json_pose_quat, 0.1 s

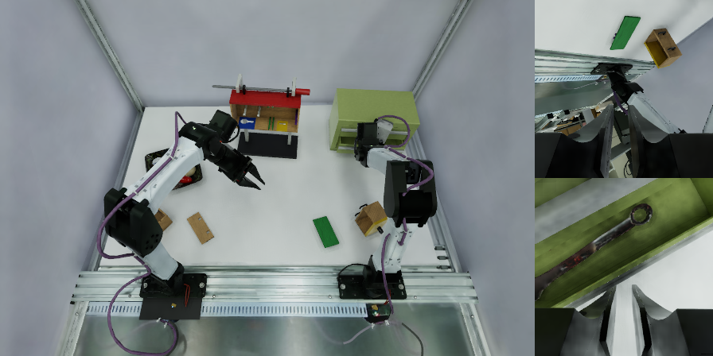R 463 -364 48, 60 -44 -66, -55 -83 5, 17. L 250 42 219, -2 -58 -82, 67 -61 42, 17. Camera -174 2 951, 51 1 -86, 1 -100 -1
{"right": {"position": [0.463, -0.364, 0.048], "rotation": [0.138, 0.876, -0.255, 0.385], "gripper": 0.017}, "left": {"position": [0.250, 0.042, 0.219], "rotation": [0.280, 0.890, 0.340, -0.117], "gripper": 0.017}}

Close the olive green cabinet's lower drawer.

{"right": {"position": [0.491, -0.370, 0.072], "rotation": [0.140, 0.852, -0.269, 0.427], "gripper": 0.018}, "left": {"rotation": [0.280, 0.890, 0.340, -0.116], "gripper": 0.016}}
